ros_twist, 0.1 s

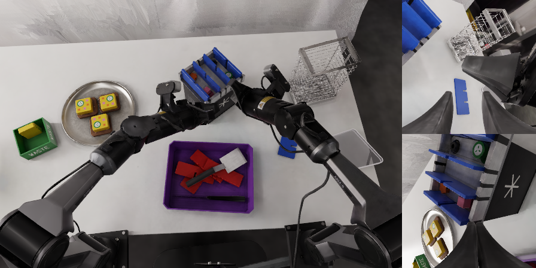R 373 -95 241, 63 41 -66, -33 -63 -70, 0. L 329 -21 270, 47 -77 -43, -35 -61 71, 27. Camera -2 0 906, 38 1 -93, -4 -100 -2

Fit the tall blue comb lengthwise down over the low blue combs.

right_twist: {linear: {x: -0.003, y: -0.140, z: -0.102}, angular: {x: -0.47, y: 0.17, z: 0.06}}
right_gripper: {position: 0.041}
left_twist: {linear: {x: 0.000, y: 0.000, z: 0.000}, angular: {x: 0.00, y: 0.00, z: 0.00}}
left_gripper: {position: 0.026}
